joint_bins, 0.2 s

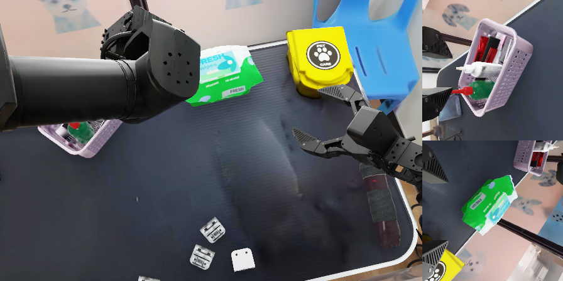R joints 20 -36 -2 -150 0 56 34, 422 -184 170, 67 43 -60, 70 -65 31, 84. L joints 69 164 46 -97 -3 69 -87, 510 243 188, 16 67 -73, -98 19 -4, 45. Camera 161 45 815, 33 -4 -94, -13 -99 0

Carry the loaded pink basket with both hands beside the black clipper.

78 106 182 145 140 121 136 164 132 106 146 141 140 128 130 95
